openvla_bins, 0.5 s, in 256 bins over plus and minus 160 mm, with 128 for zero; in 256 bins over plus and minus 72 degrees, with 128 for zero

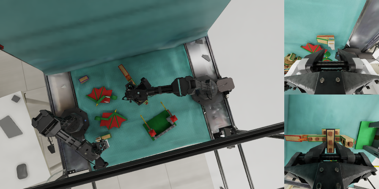R -26 -9 1366, 22 -4 97, 57 82 -10, 31. L -285 310 1350, -9 -12 99, -95 31 -5, 49. Camera 1495, 1 -12 -99

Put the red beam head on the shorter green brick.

130 127 127 125 123 129 0 128 128 128 128 128 128 192
